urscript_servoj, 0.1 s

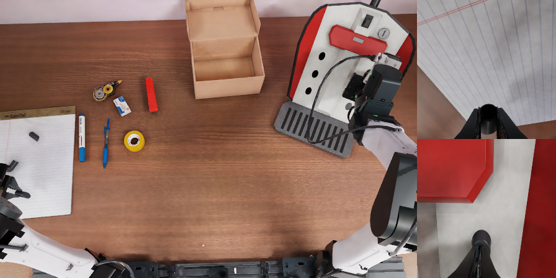R joints -15 102 54 17 9 6, 465 -398 129, 77 -37 -52, -43 -90 -1, 3. L joints 53 119 87 -72 6 -21, 208 503 55, -6 -26 -96, 97 -24 0, 13. Camera 18 25 913, 35 -1 -94, -3 -100 0
servoj([-0.2612, 1.7795, 0.9349, 0.2903, 0.1646, 0.1007]) # right
rq_move(247) # right
servoj([0.9275, 2.0719, 1.5119, -1.2597, 0.1011, -0.3749]) # left
rq_move(221) # left

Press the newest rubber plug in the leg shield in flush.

servoj([-0.2743, 1.8168, 0.9735, 0.2679, 0.1469, 0.0896]) # right
rq_move(248) # right
rq_move(255) # left
